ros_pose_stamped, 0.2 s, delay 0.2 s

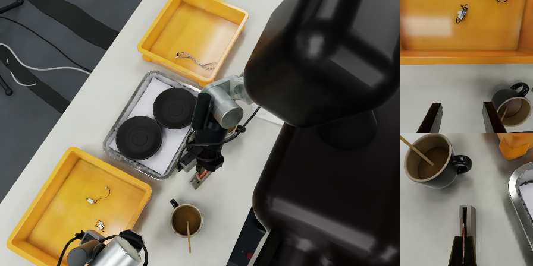R 222 42 73, -6 56 -82, 93 -27 -25, 1. L 283 337 152, 10 -6 -99, 1 -100 6, 48. Camera 143 203 959, 14 -28 -95, -89 -45 0
right_pose: {position: {x: 0.2216, y: 0.0422, z: 0.0735}, orientation: {x: -0.783, y: -0.547, z: -0.145, w: 0.259}}
right_gripper: {position: 0.0015}
left_pose: {position: {x: 0.2832, y: 0.3365, z: 0.1522}, orientation: {x: 0.998, y: 0.006, z: 0.050, w: 0.030}}
left_gripper: {position: 0.0482}

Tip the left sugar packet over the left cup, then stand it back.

right_pose: {position: {x: 0.2316, y: 0.0399, z: 0.1150}, orientation: {x: -0.783, y: -0.545, z: -0.145, w: 0.261}}
right_gripper: {position: 0.0000}
left_pose: {position: {x: 0.2714, y: 0.3118, z: 0.1498}, orientation: {x: 0.982, y: 0.039, z: 0.109, w: 0.152}}
left_gripper: {position: 0.0238}
